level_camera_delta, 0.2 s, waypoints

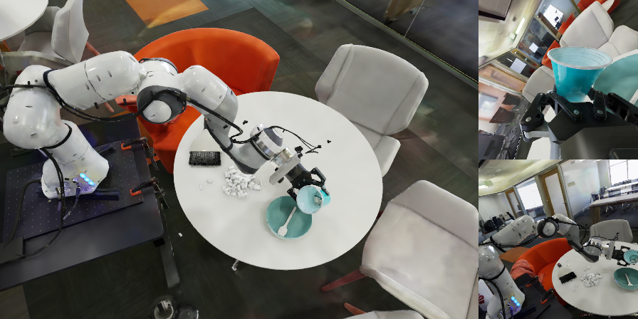R 301 921 452, 65 25 -72, -62 73 -29, 72. Camera 1062, 1 83 56, 100 -2 0

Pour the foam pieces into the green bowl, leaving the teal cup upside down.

R499501500525510473499
